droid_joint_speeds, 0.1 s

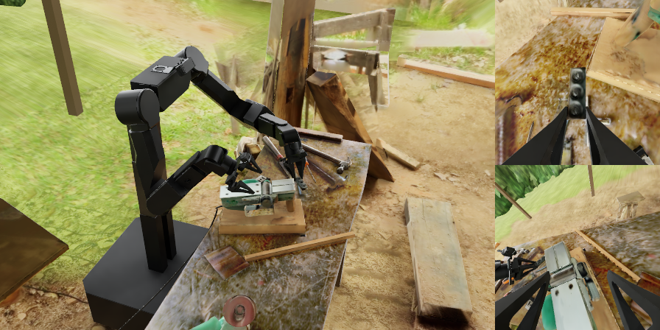R joints -14 6 1 -125 -18 -17 81, 436 -199 235, 82 20 -54, 2 -95 -32, 87. L joints 38 -23 -42 81 41 -16 -62, 523 81 83, 39 -44 -81, -76 -65 -2, 28. Camera 862 -1469 1219, -28 78 -56, 94 34 0

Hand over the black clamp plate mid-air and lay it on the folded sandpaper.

[-0.08, 0.23, 0.06, -0.07, -0.49, 0.35, 0.02, 0.21, 0.16, -0.21, -0.03, 0.26, 0.21, -0.49, -0.12, 1.00]
